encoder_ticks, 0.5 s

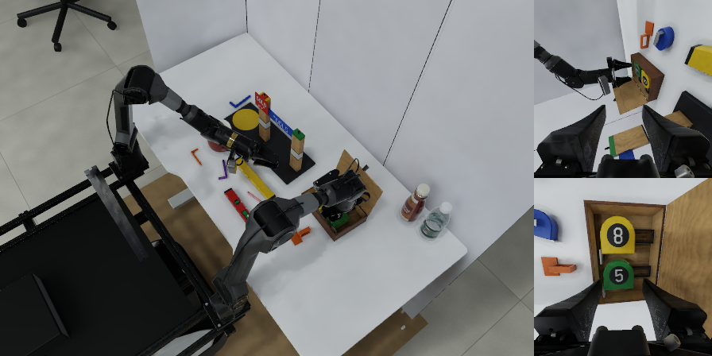R joints 1 111 -86 9 63 -94, 405 -288 73, 12 14 -98, 99 -4 12, 64. L joints -41 103 -51 32 -43 87, 318 -71 142, 45 -87 -17, 17 27 -95, 57. Camera -151 -672 1291, 31 42 -85, 81 -59 0
2057,3306,1074,2146,2770,984,64,1578,3225,1471,2411,1555,3033,57

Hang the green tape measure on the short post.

2057,3306,1074,2146,2770,984,65,1590,3300,1405,2489,1505,3021,54
